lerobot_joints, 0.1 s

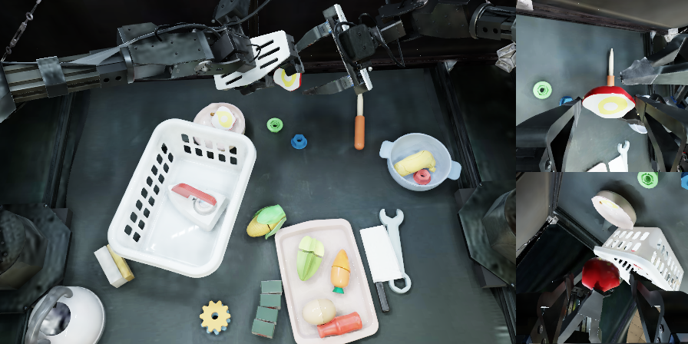R joints -55 5 25 76 51 -145, 263 -77 192, -7 87 -49, -76 -37 -54, 61. L joints 26 17 0 15 29 -79, 262 -52 190, 40 -60 -70, -9 -78 62, 55. Camera -226 4 791, 44 0 -90, -4 -100 -2
{"right_j1.pos": -55.2, "right_j2.pos": 4.9, "right_j3.pos": 25.2, "right_j4.pos": 75.9, "right_j5.pos": 50.5, "right_j6.pos": -144.7, "right_grip.pos": 100, "left_j1.pos": 25.8, "left_j2.pos": 16.8, "left_j3.pos": -0.5, "left_j4.pos": 14.9, "left_j5.pos": 28.6, "left_j6.pos": -79.2, "left_grip.pos": 90}

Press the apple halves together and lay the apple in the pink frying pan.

{"right_j1.pos": -54.6, "right_j2.pos": 5.5, "right_j3.pos": 25.1, "right_j4.pos": 76.3, "right_j5.pos": 49.8, "right_j6.pos": -144.9, "right_grip.pos": 100, "left_j1.pos": 25.8, "left_j2.pos": 16.8, "left_j3.pos": -0.5, "left_j4.pos": 14.9, "left_j5.pos": 28.6, "left_j6.pos": -79.2, "left_grip.pos": 81}
